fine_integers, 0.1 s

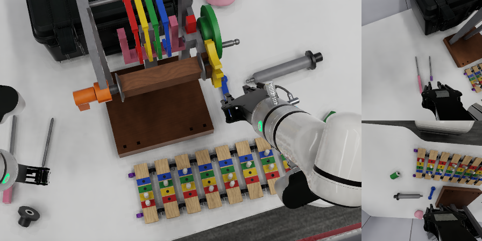R 375 -104 96, 60 5 -80, -13 99 -4, 28. L 348 251 59, 17 -7 -98, -36 -93 0, 28. Camera 110 69 822, 32 -9 -94, -27 -96 0
37479,-10390,9580,-1813,24908,29,2800,34782,25120,5925,30392,-5702,2733,2807

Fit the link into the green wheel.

37307,-10434,8403,-1278,24874,6,2918,34797,25146,5934,30394,-5700,2733,2860
